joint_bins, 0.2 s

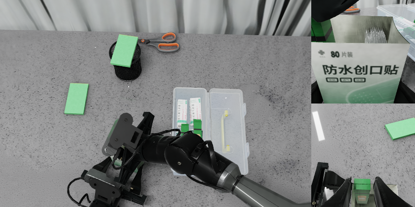R joints 50 98 -81 27 31 -39, 258 128 128, 27 72 -63, 95 -32 4, 24. L joints -72 82 -10 -57 -61 17, 241 111 32, 92 -33 -21, -34 -94 -1, 76. Camera 3 5 859, 45 4 -89, 4 -100 -2

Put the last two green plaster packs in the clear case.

128 128 128 126 128 130 58 128 128 128 128 128 128 189
